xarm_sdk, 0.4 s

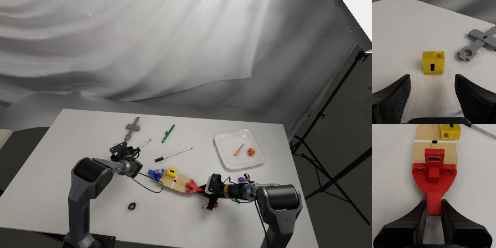R 277 -103 28, 20 74 -64, 97 -26 0, 18. L 432 320 43, 65 56 -51, 64 -77 -1, 61. Camera -70 -37 919, 64 3 -77, 9 -100 3
right.set_servo_cartesian([276.7, -102.9, 27.7, -179.9, -50.0, 74.9])
right.set_gripper_position(153)
left.set_servo_cartesian([431.9, 319.6, 43.1, -178.4, -59.4, 38.6])
left.set_gripper_position(518)

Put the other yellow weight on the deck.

right.set_servo_cartesian([276.6, -102.9, 27.6, -179.8, -50.0, 74.8])
right.set_gripper_position(35)
left.set_servo_cartesian([434.1, 321.6, 47.2, -179.1, -60.3, 39.4])
left.set_gripper_position(515)
